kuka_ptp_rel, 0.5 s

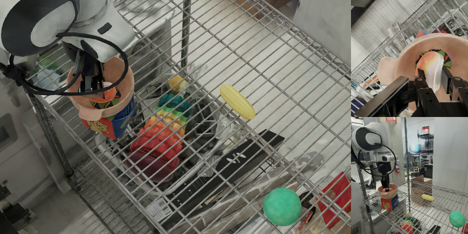R joints 30 32 -14 -113 10 144 50, 588 171 121, 0 -2 -100, 63 77 -1, 28. Camera 374 -280 842, 33 38 -86, 75 -66 0

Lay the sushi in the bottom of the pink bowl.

PTP_REL {A1 -0.44, A2 1.19, A3 0.51, A4 0.22, A5 0.19, A6 1.01, A7 -0.13}
GRIP(0.0)
